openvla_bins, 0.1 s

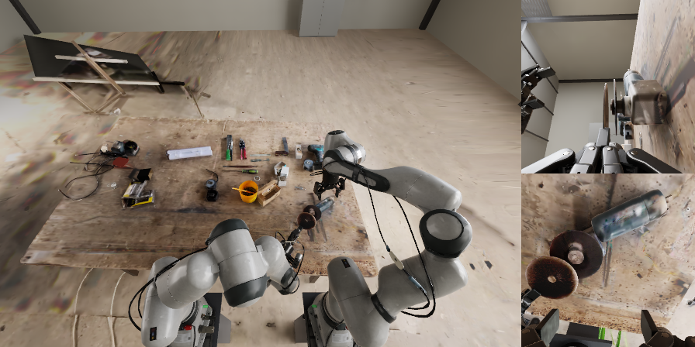R 341 126 1080, 7 85 52, 99 -14 10, 89. L 207 286 1115, 64 -59 50, -1 64 77, 1. Camera 1149, -1 -63 -78

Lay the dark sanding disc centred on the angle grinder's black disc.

128 128 128 128 128 128 251 128 128 128 128 128 128 0
